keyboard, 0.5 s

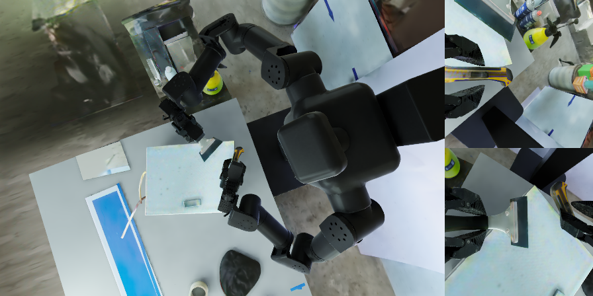R -115 1082 148, 26 94 -23, -68 0 -74, 28. L 61 1093 33, 18 79 59, 96 0 -29, 38. Camera 1345, 0 100 9, 100 0 0

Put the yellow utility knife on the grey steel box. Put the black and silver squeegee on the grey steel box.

R> a16 f1 s23 q1 x28 L> a11 s7 e4 x38
